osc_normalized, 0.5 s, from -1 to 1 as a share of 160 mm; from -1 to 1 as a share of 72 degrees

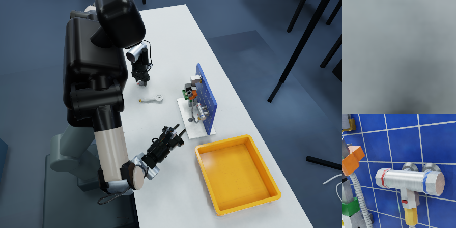R 291 -148 149, 83 55 8, 55 -82 -13, 30. L 171 333 25, 0 1 -100, 66 -75 -1, 54. Camera 92 -727 1114, 15 57 -81, 97 -26 0

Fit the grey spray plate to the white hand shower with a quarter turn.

[0.000, 0.000, 0.000, 0.000, 0.000, 0.000, -0.10, 0.000, -0.008, -0.001, -0.006, -0.002, -0.002, 1.00]
